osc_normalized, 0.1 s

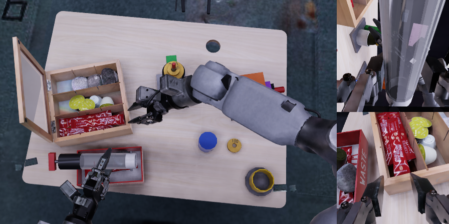R 462 130 111, -14 70 -70, 99 15 -5, 37. L 330 160 190, 95 -26 -15, 18 9 98, 40. Camera 169 -5 1165, 29 3 -96, 9 -100 0

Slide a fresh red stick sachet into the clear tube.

[0.010, 0.024, -0.009, -0.003, 0.005, 0.036, 0.18, 0.000, 0.000, 0.000, 0.000, 0.000, 0.000, 1.00]
